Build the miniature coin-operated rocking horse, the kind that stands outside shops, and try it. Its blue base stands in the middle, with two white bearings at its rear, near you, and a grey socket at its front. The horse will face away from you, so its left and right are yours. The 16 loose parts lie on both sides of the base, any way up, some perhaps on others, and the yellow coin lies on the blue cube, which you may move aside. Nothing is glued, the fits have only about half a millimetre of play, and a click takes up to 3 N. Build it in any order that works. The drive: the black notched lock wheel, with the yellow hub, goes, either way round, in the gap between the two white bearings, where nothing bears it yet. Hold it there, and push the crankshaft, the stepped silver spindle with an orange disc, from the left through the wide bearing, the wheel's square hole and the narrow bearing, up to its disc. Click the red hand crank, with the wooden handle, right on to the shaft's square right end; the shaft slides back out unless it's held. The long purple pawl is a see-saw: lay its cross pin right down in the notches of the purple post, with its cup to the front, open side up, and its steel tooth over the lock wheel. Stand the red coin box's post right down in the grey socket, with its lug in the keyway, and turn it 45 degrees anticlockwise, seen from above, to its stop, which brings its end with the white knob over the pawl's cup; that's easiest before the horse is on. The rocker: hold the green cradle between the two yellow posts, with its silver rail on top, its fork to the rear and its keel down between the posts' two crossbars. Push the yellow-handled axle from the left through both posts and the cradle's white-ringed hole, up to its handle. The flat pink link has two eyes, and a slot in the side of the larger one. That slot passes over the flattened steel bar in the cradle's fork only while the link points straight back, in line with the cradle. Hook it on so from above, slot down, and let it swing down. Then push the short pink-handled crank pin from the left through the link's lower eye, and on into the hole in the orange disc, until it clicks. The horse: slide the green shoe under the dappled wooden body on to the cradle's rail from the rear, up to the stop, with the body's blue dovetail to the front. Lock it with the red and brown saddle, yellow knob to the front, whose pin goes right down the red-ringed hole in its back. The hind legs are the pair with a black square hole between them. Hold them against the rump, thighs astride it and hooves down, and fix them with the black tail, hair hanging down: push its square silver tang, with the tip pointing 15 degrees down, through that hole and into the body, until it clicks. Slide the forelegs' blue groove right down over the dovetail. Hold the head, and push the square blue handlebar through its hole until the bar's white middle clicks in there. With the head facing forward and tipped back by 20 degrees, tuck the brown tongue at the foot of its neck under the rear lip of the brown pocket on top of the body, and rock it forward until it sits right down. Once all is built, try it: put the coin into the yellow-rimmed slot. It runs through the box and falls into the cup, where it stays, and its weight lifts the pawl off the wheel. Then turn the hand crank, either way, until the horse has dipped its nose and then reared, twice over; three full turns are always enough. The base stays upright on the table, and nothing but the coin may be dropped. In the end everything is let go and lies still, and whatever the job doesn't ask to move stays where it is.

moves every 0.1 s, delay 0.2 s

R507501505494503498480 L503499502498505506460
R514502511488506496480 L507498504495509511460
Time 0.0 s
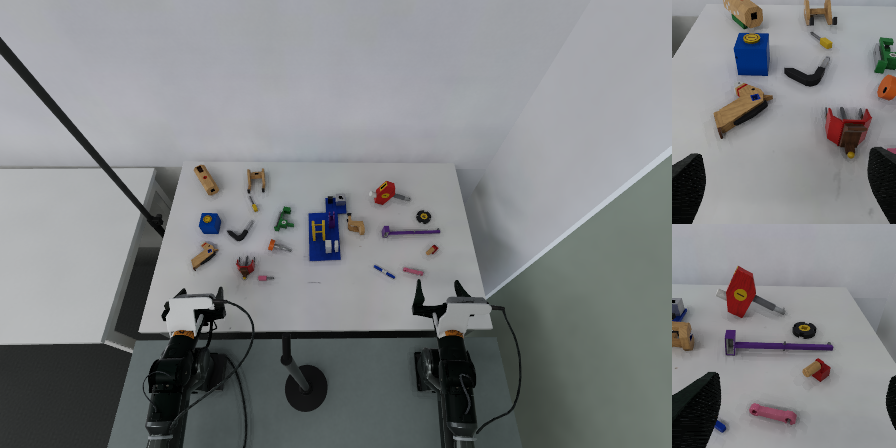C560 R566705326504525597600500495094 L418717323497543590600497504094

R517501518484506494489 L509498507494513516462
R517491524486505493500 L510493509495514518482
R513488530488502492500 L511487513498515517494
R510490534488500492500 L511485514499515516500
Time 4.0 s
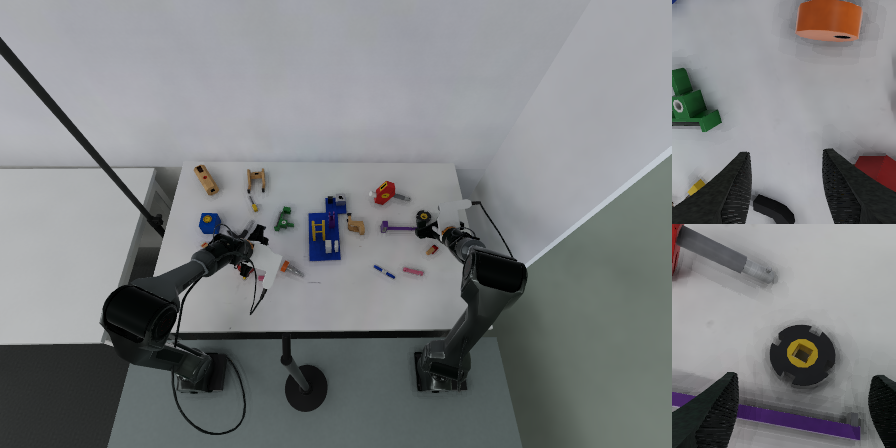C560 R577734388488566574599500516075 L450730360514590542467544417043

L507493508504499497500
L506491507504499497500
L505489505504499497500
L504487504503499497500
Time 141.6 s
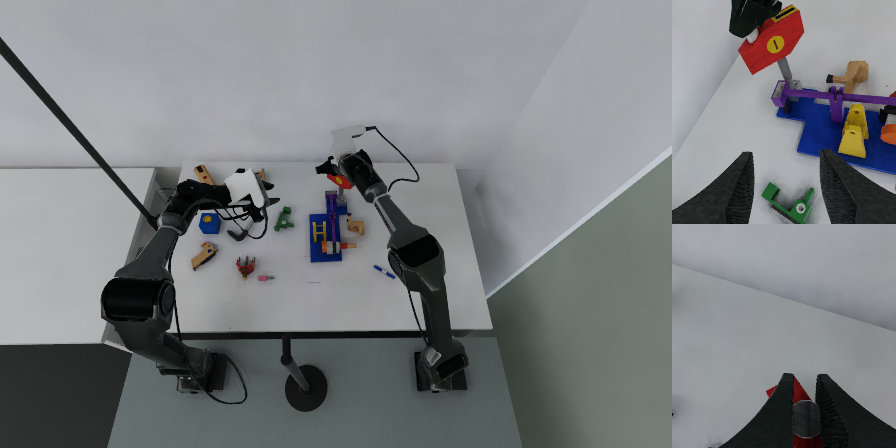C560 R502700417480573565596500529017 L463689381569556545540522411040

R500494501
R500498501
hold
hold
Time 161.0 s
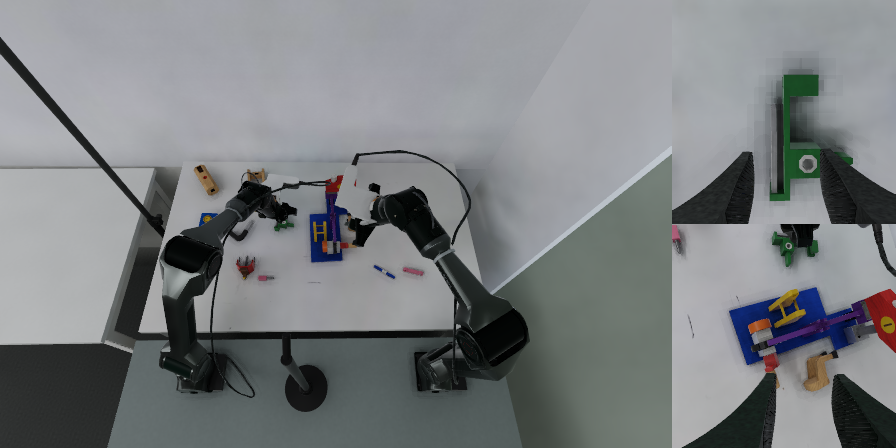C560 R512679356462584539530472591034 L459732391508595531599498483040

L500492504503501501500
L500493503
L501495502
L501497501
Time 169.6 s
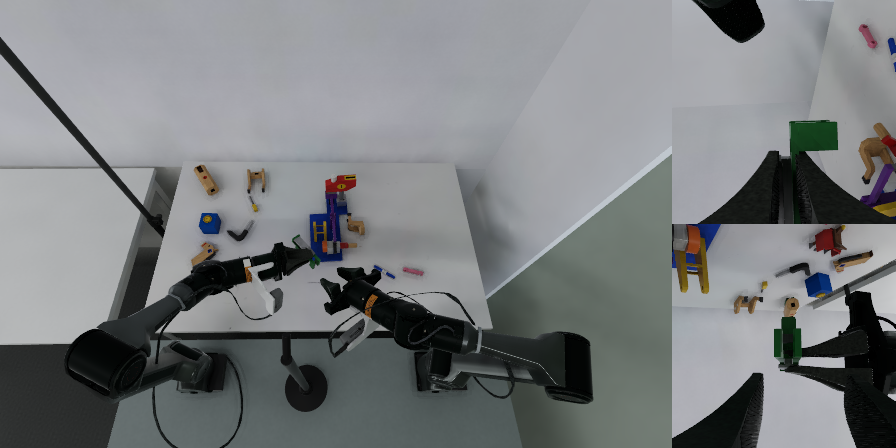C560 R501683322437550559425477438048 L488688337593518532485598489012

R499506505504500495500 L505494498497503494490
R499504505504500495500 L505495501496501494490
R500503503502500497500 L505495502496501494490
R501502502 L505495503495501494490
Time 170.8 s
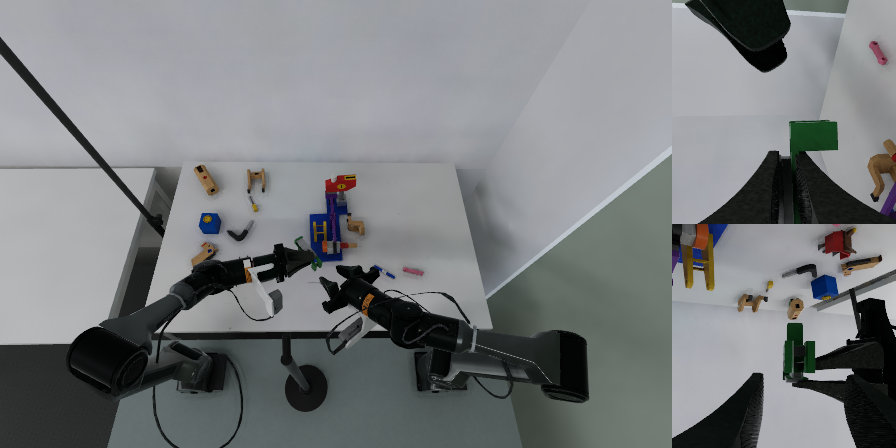C560 R500684323438550561424483437048 L489686335595514529489599487012

hold
R494505506
R489509511
R486510512500501501500
R485508510
R487505508
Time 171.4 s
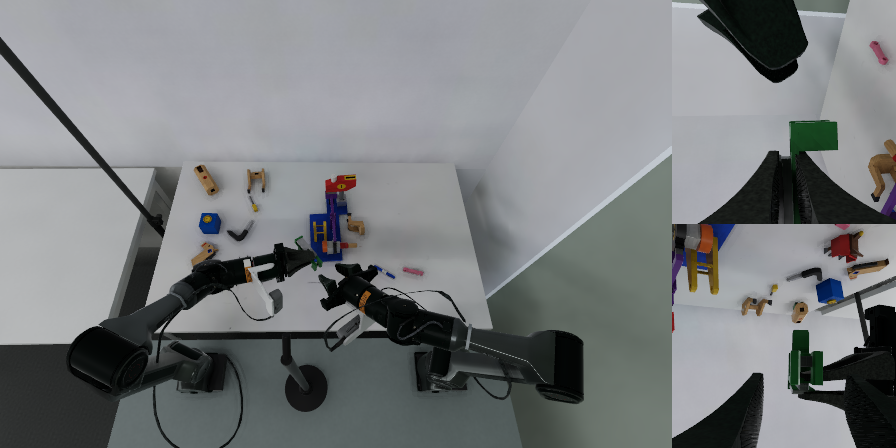C560 R499687326440552561423484438048 L489686335595514529489599488012

R490504507
R493502505
R494502504
R494501504
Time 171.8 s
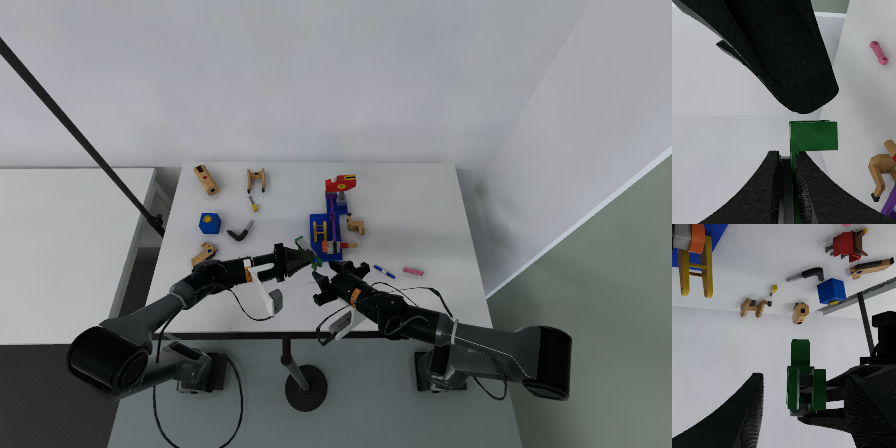C560 R495690329440551562423483438048 L489686335595514529489599488012

R493502505
R494502505
R496499504
R498497502
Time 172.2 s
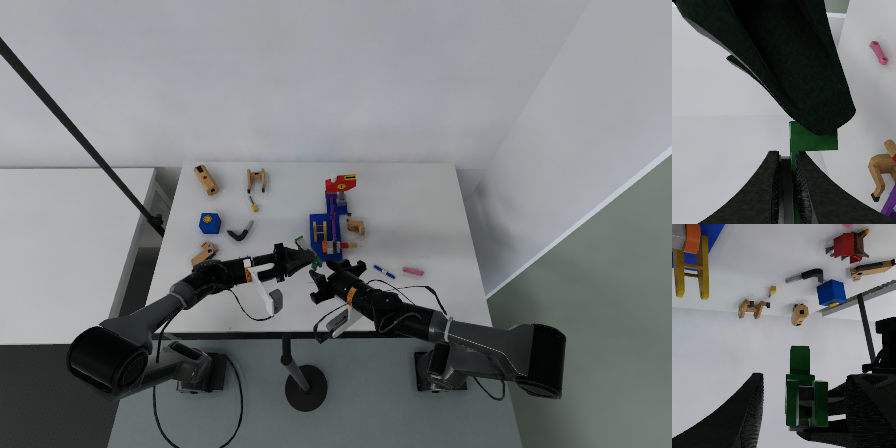C560 R494692330440551561423484438048 L489686335595514529489599488012

R499496501
R499496500
R499496500
R500496500
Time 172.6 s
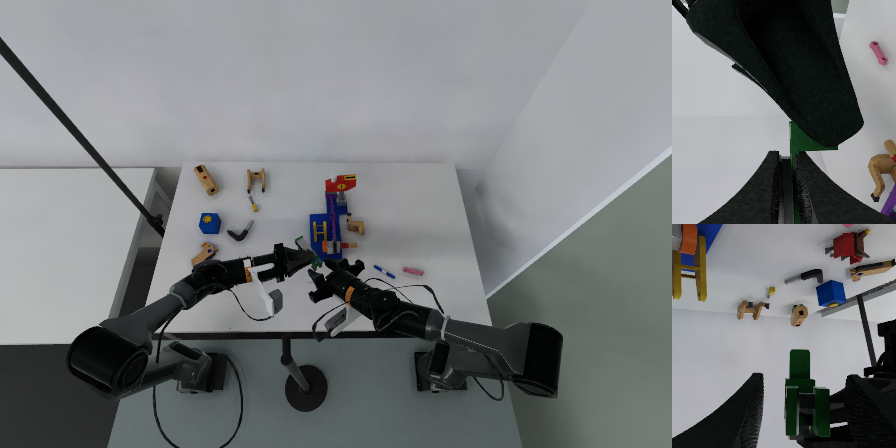C560 R493692331439551561423483438048 L489686335595514529489599488012

R500496500
R500496500
R500497500
R500497500
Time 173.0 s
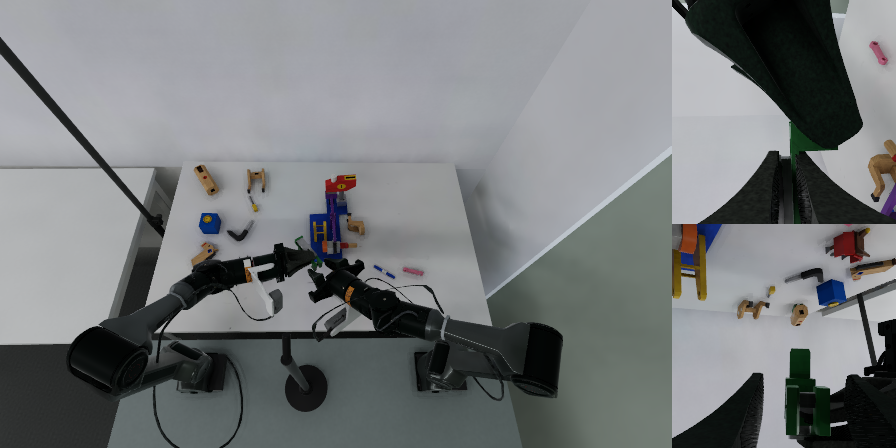C560 R493692331439551561423483438048 L489686335595514529489599488012

R500497500
R500497500
R500497500
hold
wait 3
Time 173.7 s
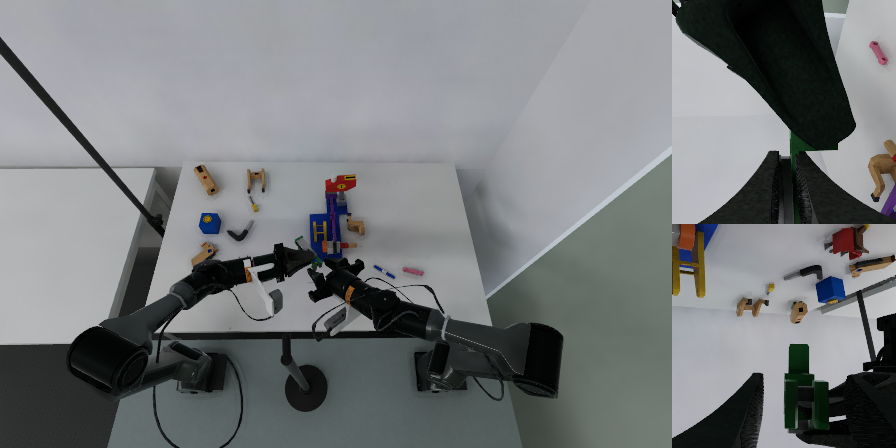C560 R493691331439550561423483438048 L489686335595514529489599488012

hold
R500501500499500499460
R500501500499500499460
R500501500500500499467
R500501500500500500480
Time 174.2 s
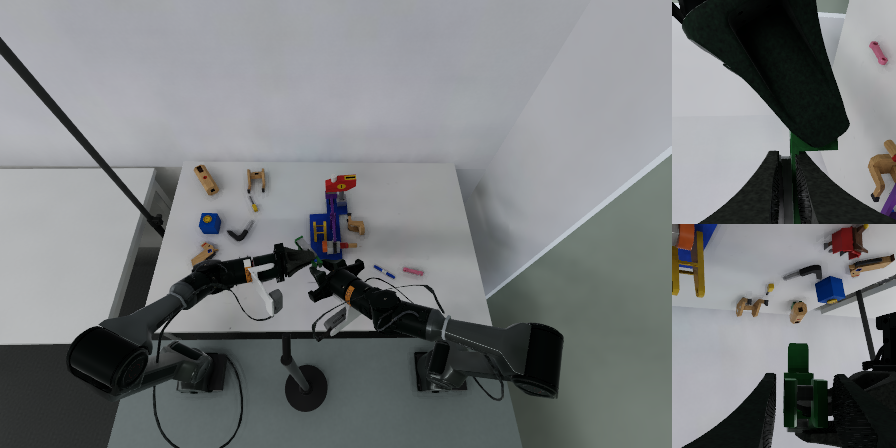C560 R493691331439551561423482438022 L489686335595514528489599487012

R500501500500500500480
R500501500500500499480
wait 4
L500500500501500500520
L500500500501500500520
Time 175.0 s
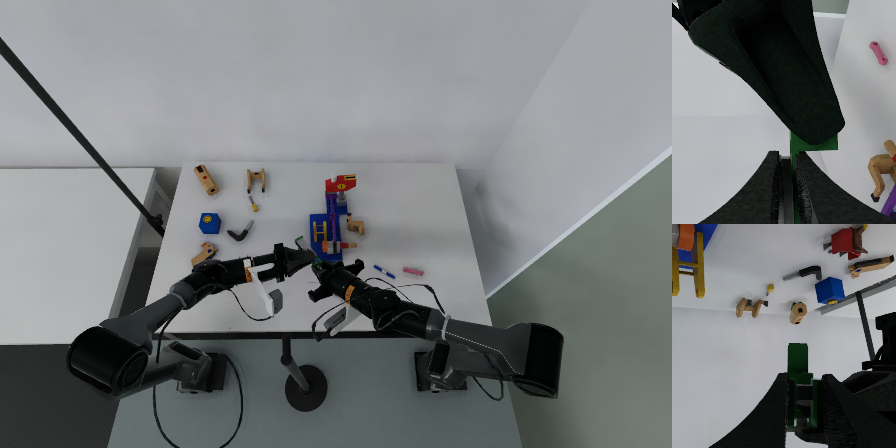C560 R493691331439551561423482438022 L489686335595514528489599487012

L500500500501500500515
hold
hold
hold
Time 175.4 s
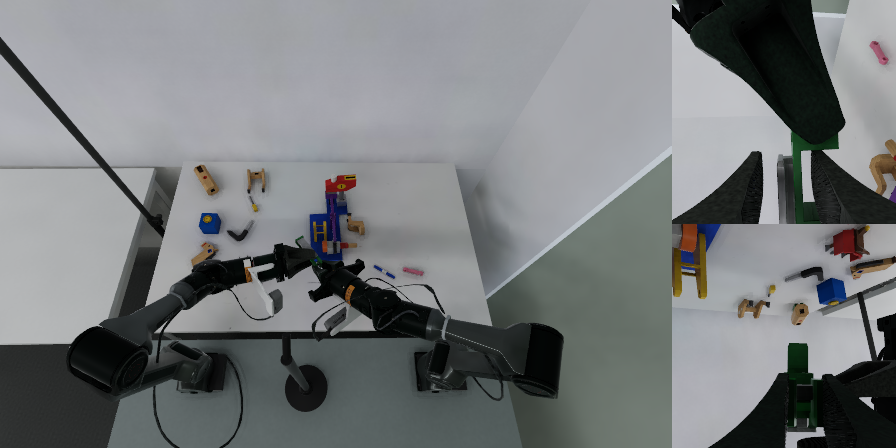C560 R493691331440551561423483439022 L489686335595514528489599489031

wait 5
L493499497
L486498495
L487499495
L487499493
L488499493
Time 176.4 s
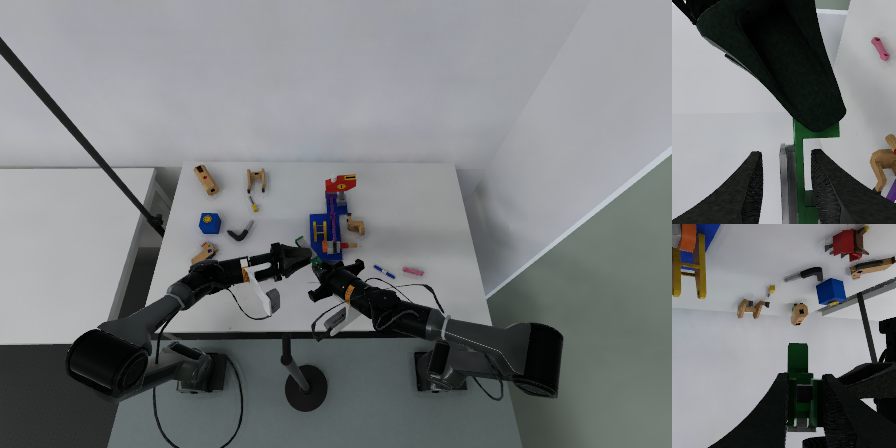C560 R493691331440551561423483438022 L486685335595513529490599489031

L488500493
L490500493
L493501494
L493501495
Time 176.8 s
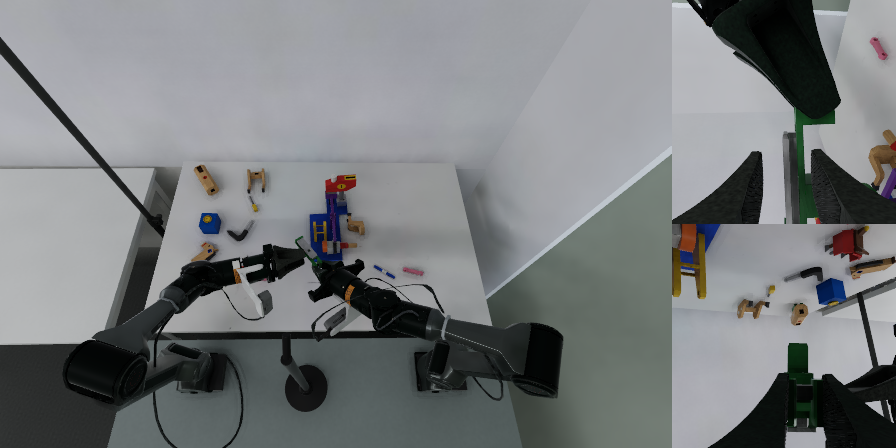C560 R493691331440551561423483438022 L483685334595512529490599489031

L492502496
L490502496
L493502496
L496503497
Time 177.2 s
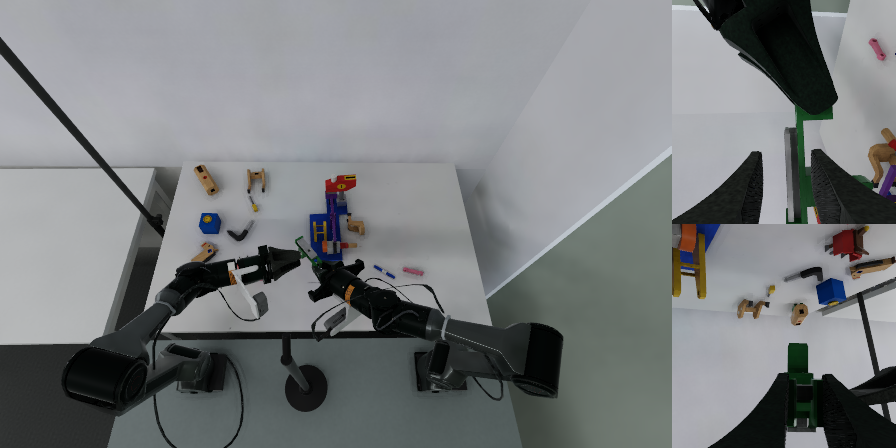C560 R493691331440551561423483438022 L481684333595512529490599490031

L498503498
L498503499
L498503499
L498504499
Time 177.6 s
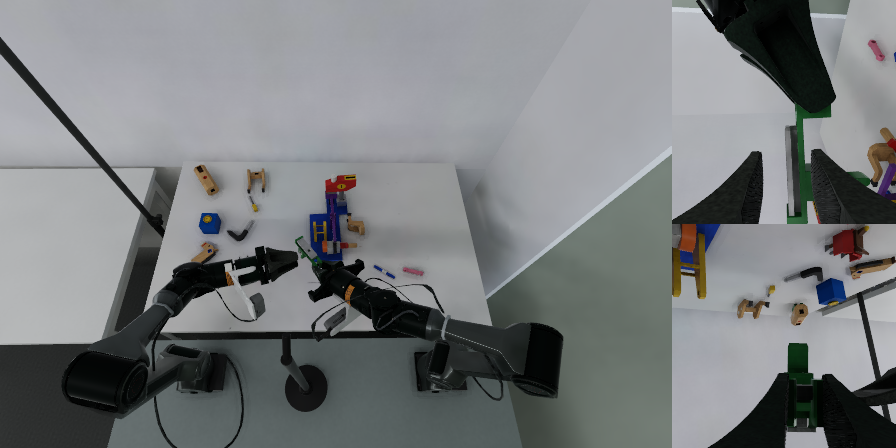C560 R493691331440551561423483438022 L480684333595512528490599490031

L499503500
L499502500
hold
hold
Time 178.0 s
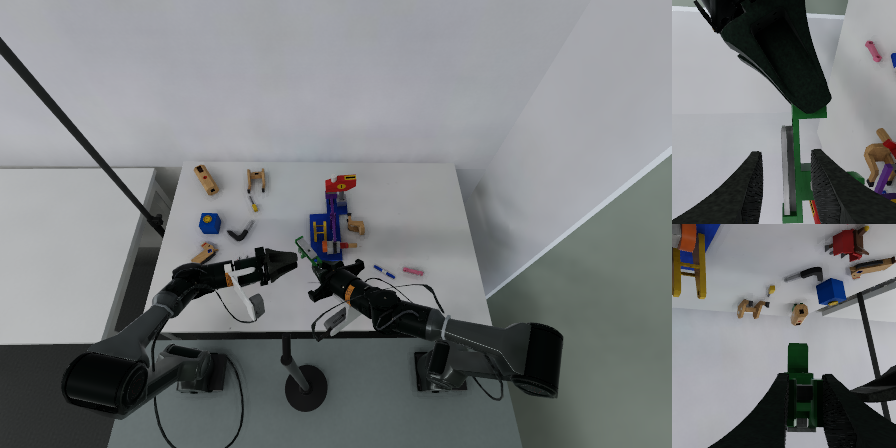C560 R493691331440551561423483438022 L480684332595513528490599489031

hold
hold
R499504512499506499490 L497499507495494499489
R498507524498511497490 L493498513490488498489
R499511536498517495490 L490498518485483497494
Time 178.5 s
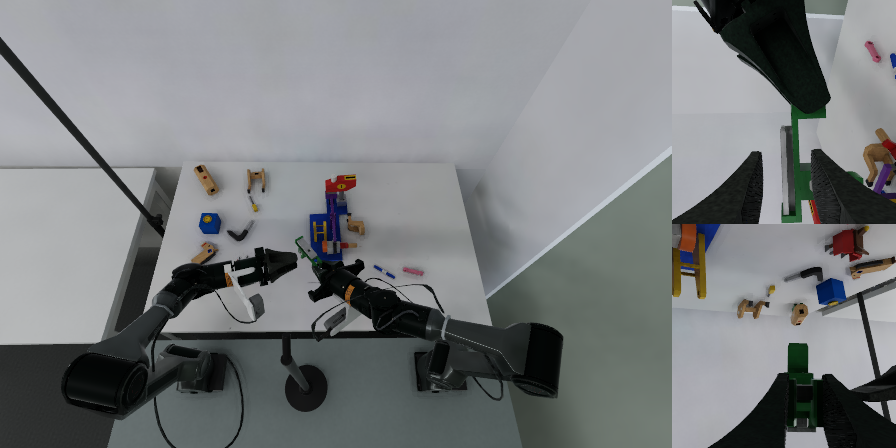C560 R493691331440551561423483439022 L479684332595513529490599488026

R502513543498521494490 L488496520484481495500
R505515547499523494490 L486496520484481493500
R507514548500524495490 L485496519484481493500
R509508534501517496490 L490497513489487495500
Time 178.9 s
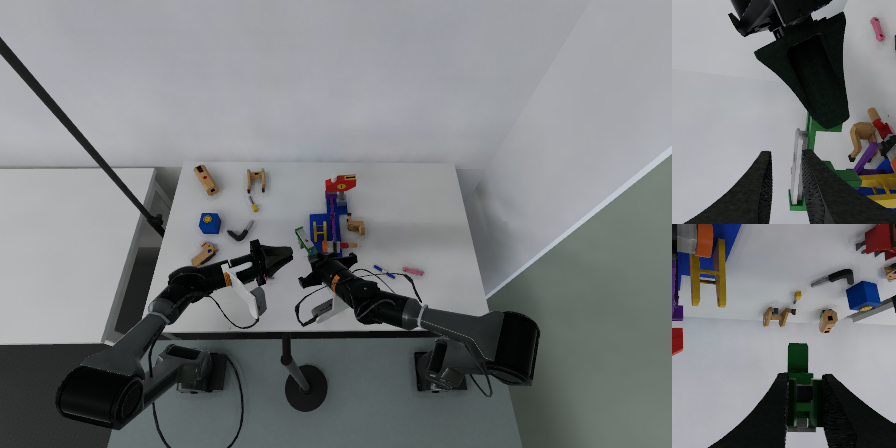C560 R490696342455557568412485455022 L475684338588516545497596471021

R511507534502517496490 L490496512489487494500
R513507538503519496490 L488496513489486493500
R513504531504516497490 L490496510491489494500
R515503530504516497490 L489496512490488493500
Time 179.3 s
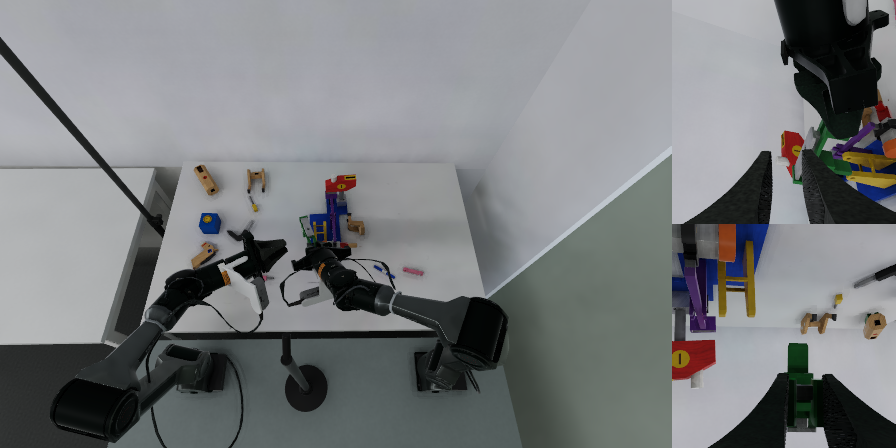C560 R489702352469560574405487470022 L471683342581517556509591459021

R516502531505517497490 L487496513489486492500
R516501531505516497490 L484495515488483491500
R518499527506515497490 L482495517487482490500
R517494518505510497490 L482496517487483489500
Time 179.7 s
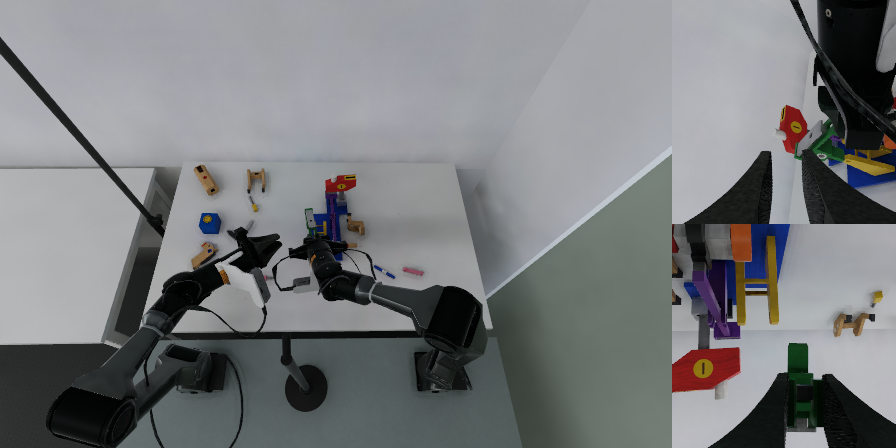C560 R490707360481560578402489484022 L467682345573519566524584450021

R516489512505507497490 L482496518487483489500
R515486508505505498490 L483495518487483489500
R515486507505505498490 L483495519487484489500
R515486507505505498490 L484496520488484489500
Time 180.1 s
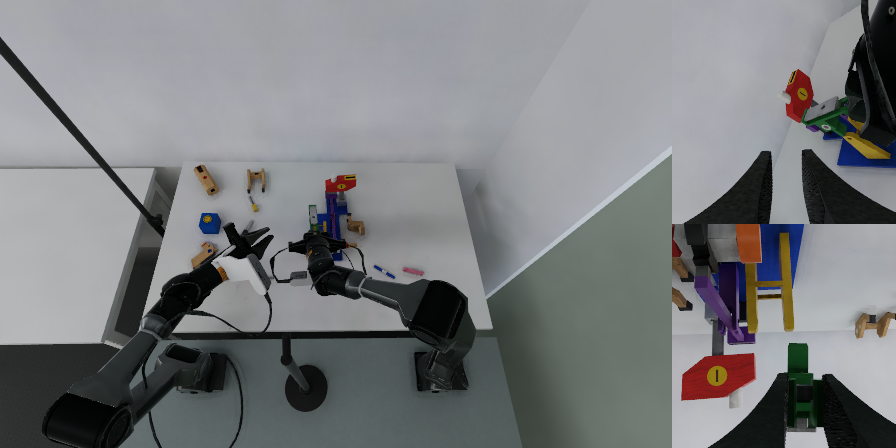C560 R490709363485560579401490489022 L461683350561522576544570444021

R515486507505505498490 L485497520488484490500
R513488506504504498490 L485500522488484491500
R508490503503502499490 L485502523487484491500
R504493501 L487504523488484491500
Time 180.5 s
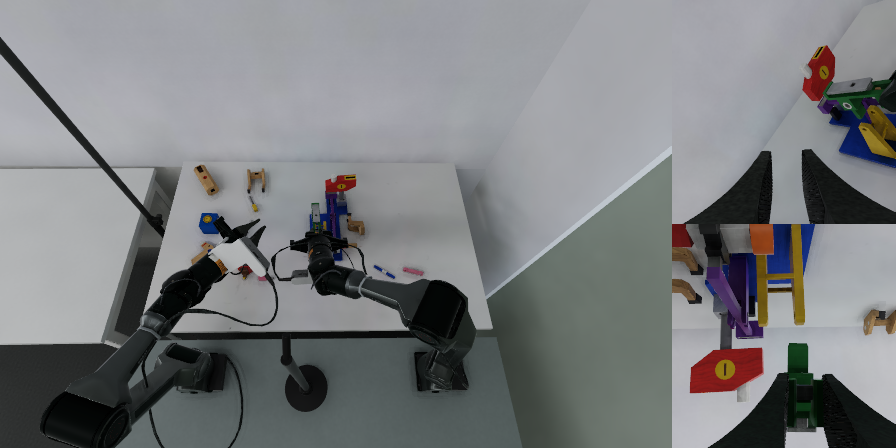C560 R493707364489558581401493492022 L456683356549527583564554445021

R502497500 L488505523488484491500
L489507523487484492500
L490508523487485493500
L491510522487485493500
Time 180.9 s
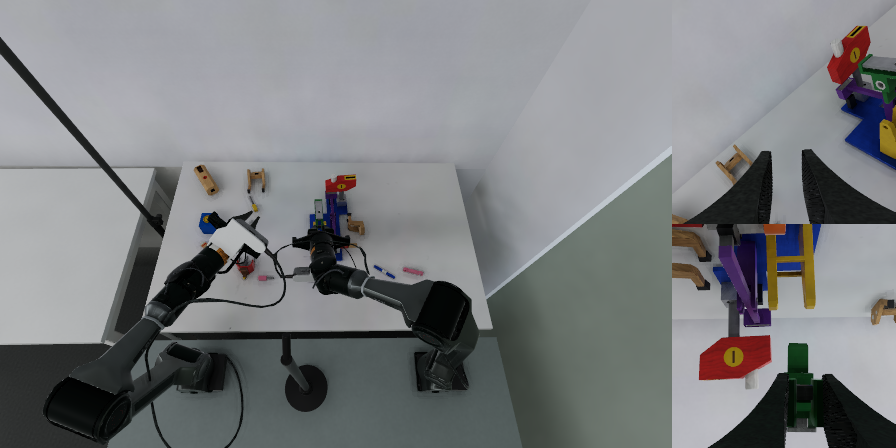C560 R494705365489557582401492492022 L451686362536535587581535453021

L493511521488486494500
L494512520488486495500
L495512520488486495500
L495513520488486496500
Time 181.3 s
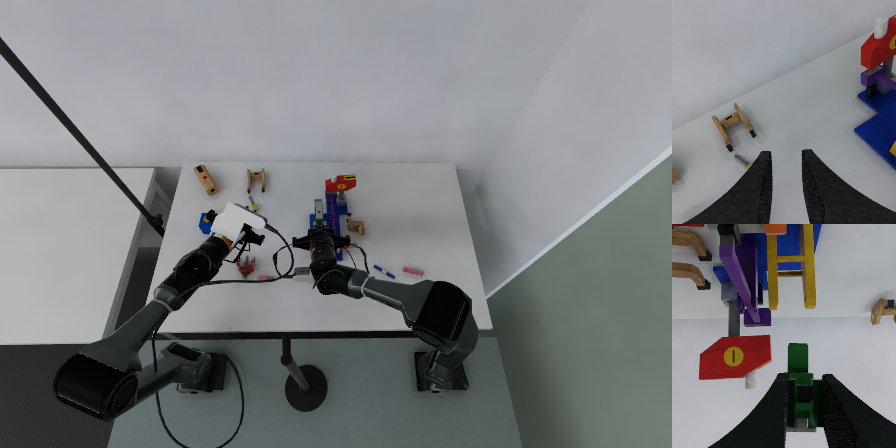C560 R494705365490557582401493492022 L448691368524547585592517465021

L495513519488485496500
L496514519489485497500
L496514519489485497500
L495515521490485498500
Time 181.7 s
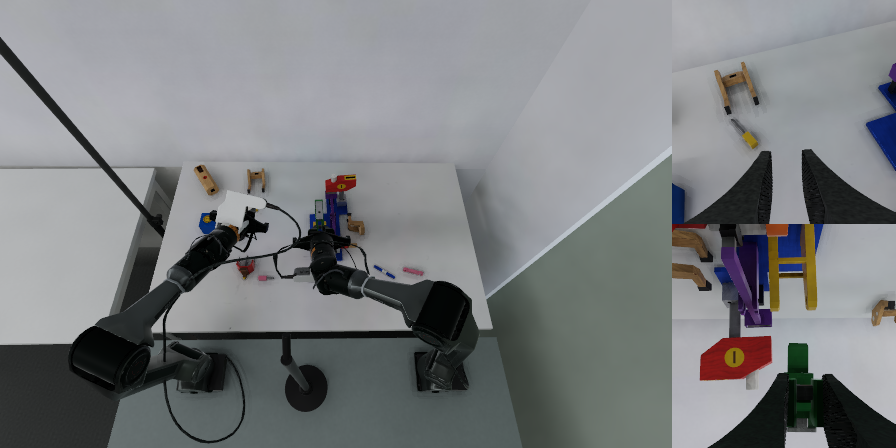C560 R494705365490557582401493492022 L447698374512560579599502483021

L494515522490485499500
L492517523490484499500
L491518525490484500500
L490520527491484501500
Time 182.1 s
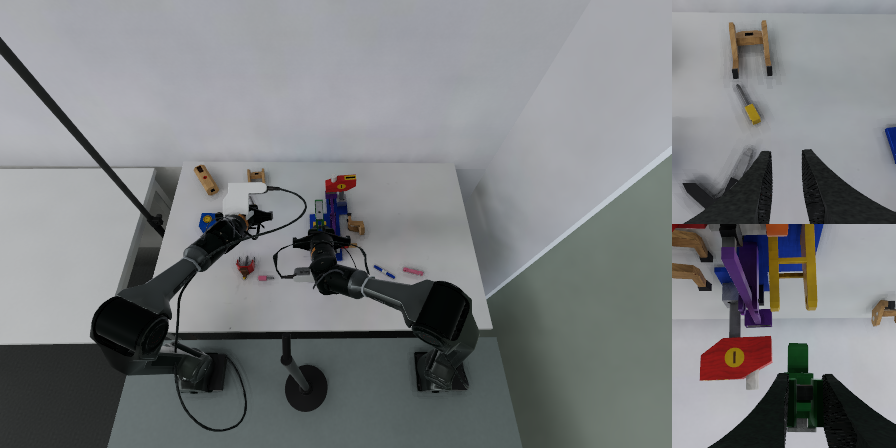C560 R494705365490557582401493492022 L446707380501572570600493506021

L488521528491484502500
L488511520495490504500
L487511519495490504500
L486512519496490504500
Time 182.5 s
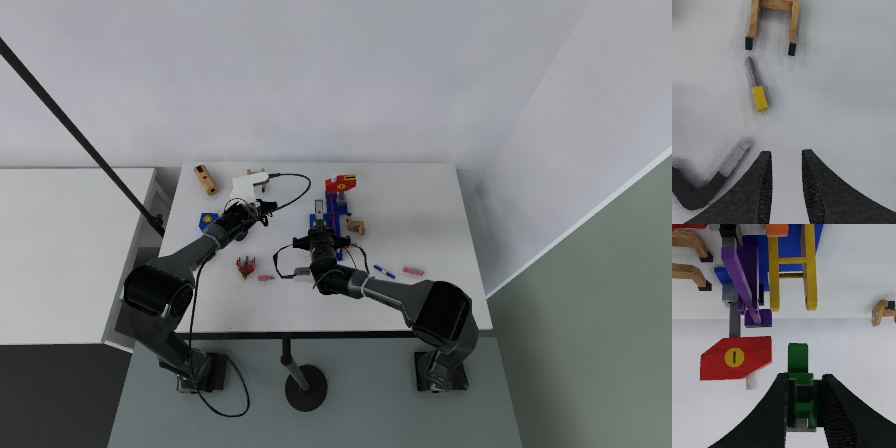C560 R494705365490557582401493492022 L445718387492581558596490527021

L486511519496491505500
L485508516497493506500
L486503514499496506500
L487499512500497506500
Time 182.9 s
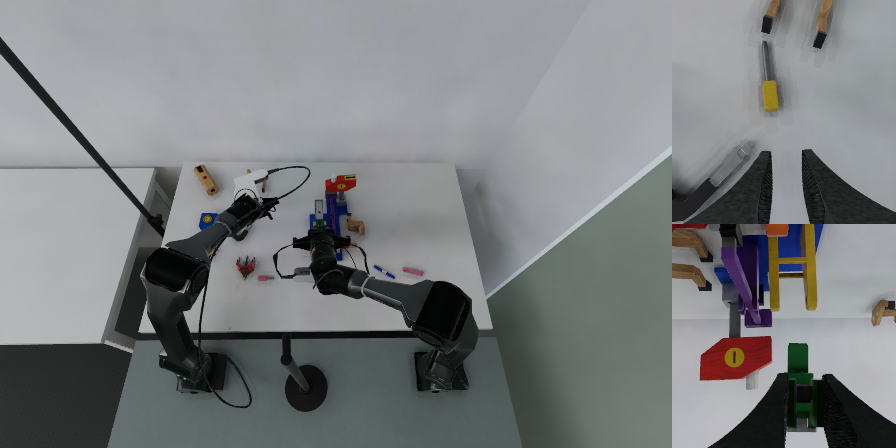C560 R494705365490557582401493492022 L444727392487586550591491540021

L487496511501499506500
L487493510501500507500
L488489508502501507500
L489487508503502507500
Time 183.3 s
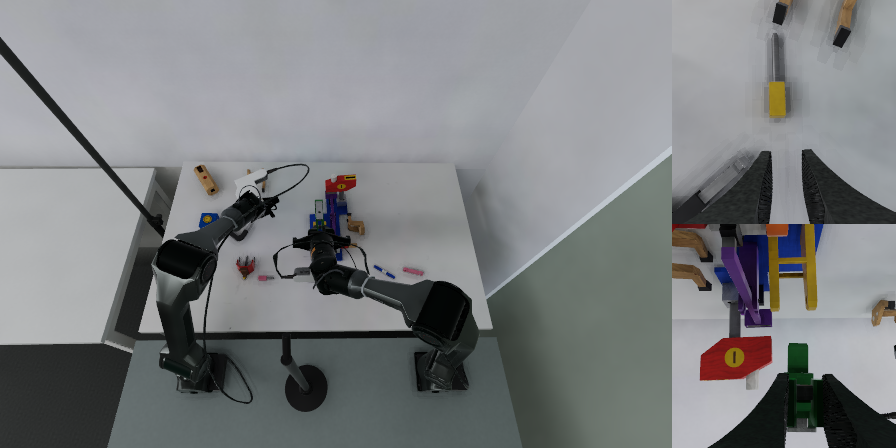C560 R494705365490557582401493492022 L443733395485588546589491546021

L489486508503503508500
L489487509504503508500
L488487510504504508500
L489485510504504508500
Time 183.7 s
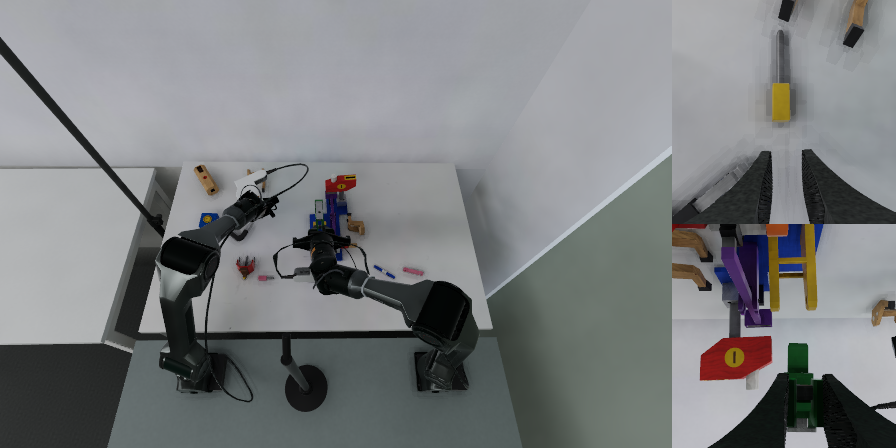C560 R494705365490557582401493492022 L443735395484588545588492548021

L490481509505505508500
L491479508505505508500
L491478508505505508500
L491479507504505508500
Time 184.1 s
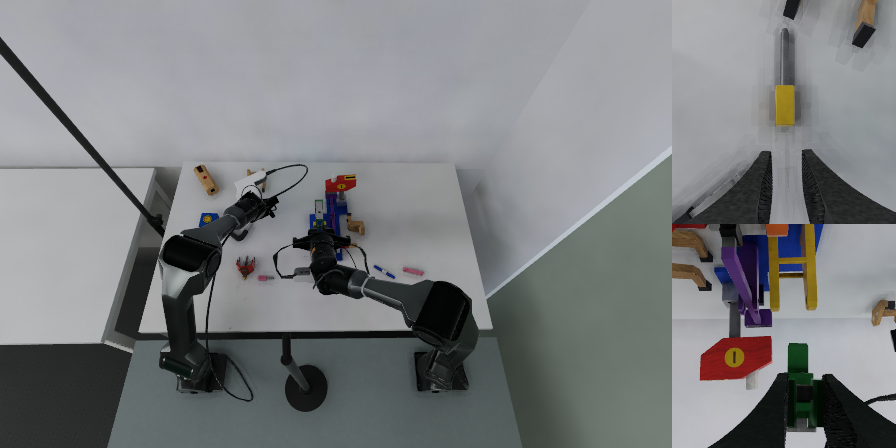C560 R494705365490557582401493492022 L442737396484588545587492548021

L491479507504505508500
L492481505504505507500
L493484504503504506500
L495489502502502504500
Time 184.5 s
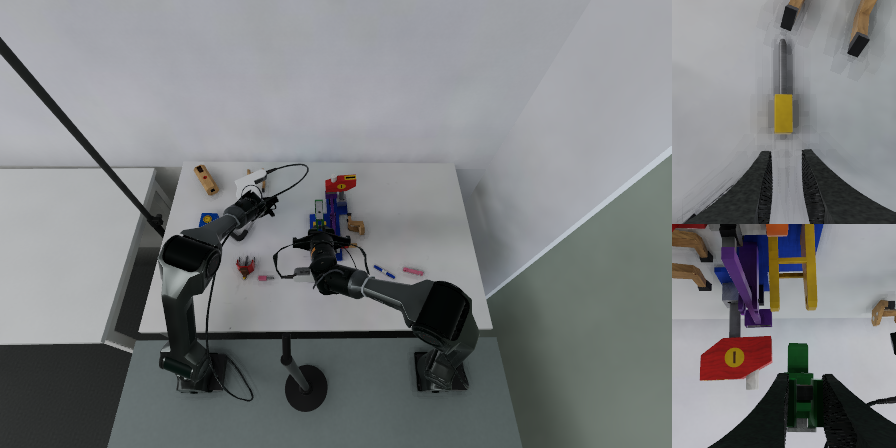C560 R494705365490557582401493492022 L441735397482587547588493546021

L497495500
L499498500
hold
hold
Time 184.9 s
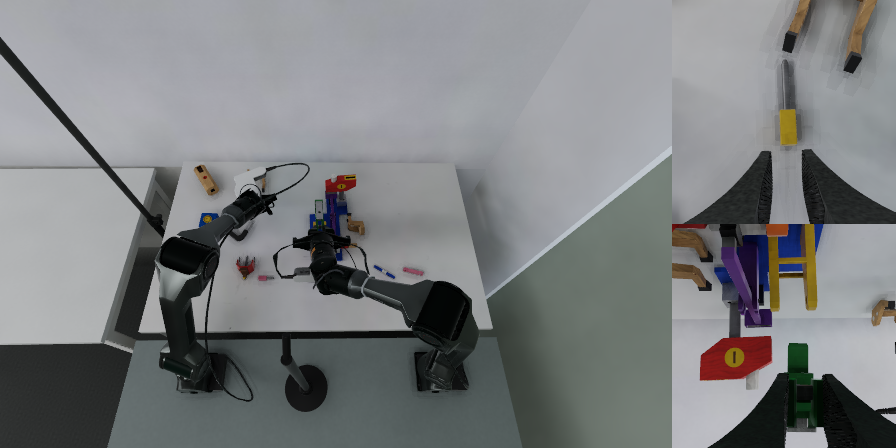C560 R494705365490557582401493492022 L440732398480585548590496544021

hold
L499508506499500501500
L498515510499500502500
L497519511498500503500
L496523508498499503500
L496521507
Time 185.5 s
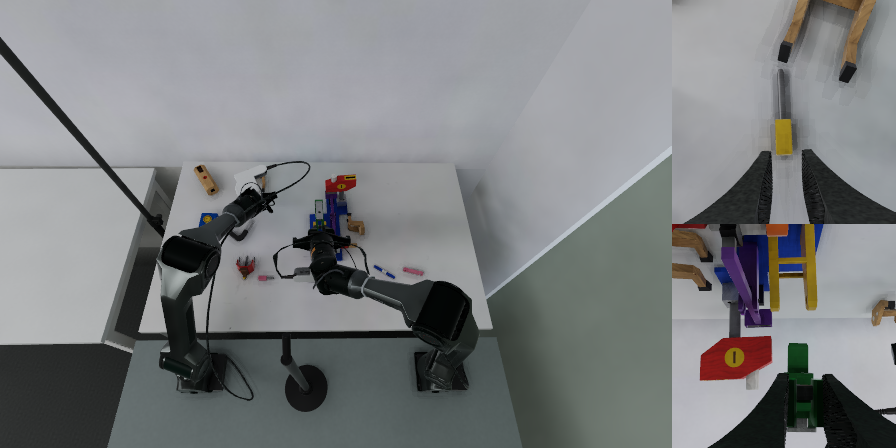C560 R494705365490557582401493492022 L440733400479585549590497543021

L496518506
L497514505
L498513505
L499513505
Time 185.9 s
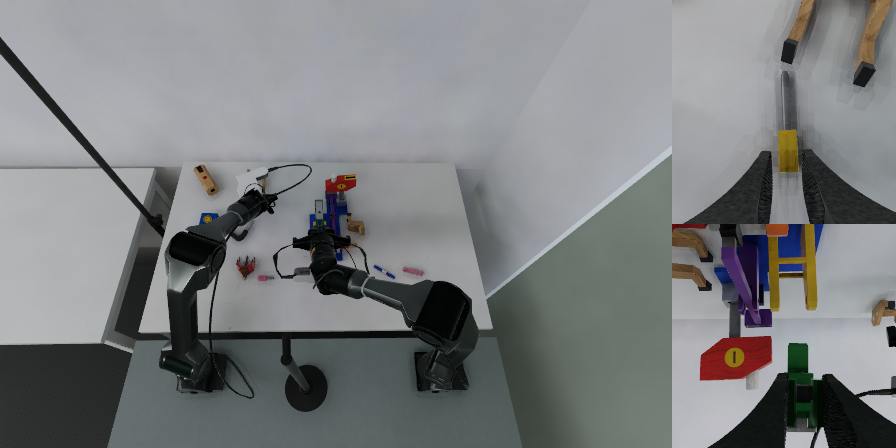C560 R494705365490557582401493492022 L439738402477585548590500544021

L499513505
L499513505
L499510503
L499507502
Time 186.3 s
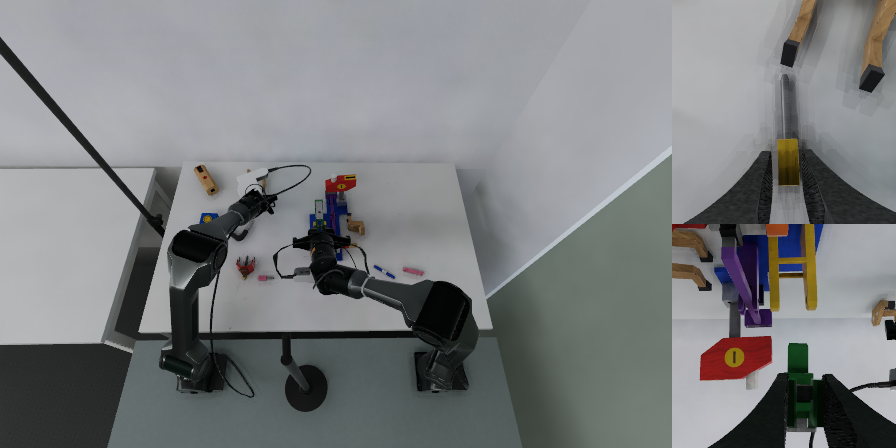C560 R494705365490557582401493492022 L438741404477585548590500544021

L500505501
L500505501
L500505500
L500506500
L500505500
L500503500
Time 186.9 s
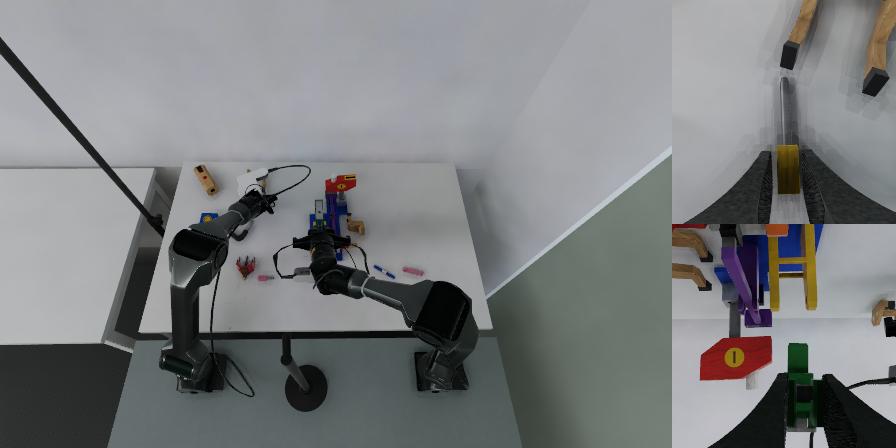C560 R494705365490557582401493492022 L438742404477585548590499544021

hold
hold
hold
L500500500499500500480
